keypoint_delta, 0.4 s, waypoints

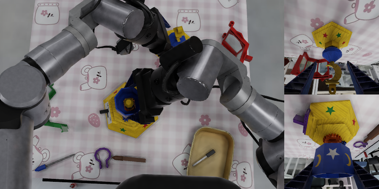R -37 855 162, -50 86 -8, 15 0 -99, 74. L 84 875 356, 48 87 14, -28 1 96, 73. Camera 968, 0 98 21, 100 0 0

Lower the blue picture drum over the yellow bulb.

R499515499507500460495499540 L500500500499500504502500496
